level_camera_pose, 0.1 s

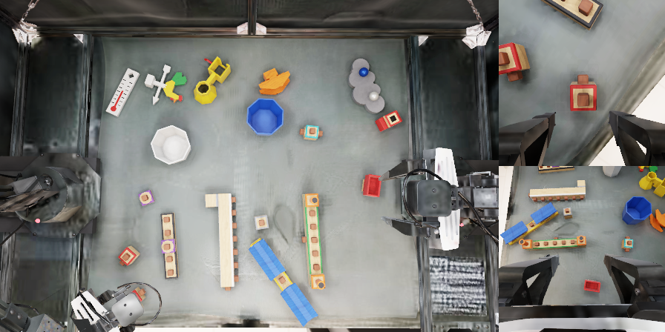R 245 591 1, -57 82 -1, 0 1 100, 60. L -285 804 -246, 14 98 11, 59 0 -81, 55. Camera 864, 1 100 10, 100 -1 0
R561648250443582499500501600060 L429701189514598511559500419055

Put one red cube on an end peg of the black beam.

R561648250443582499500501600061 L430708190514598512560501420055
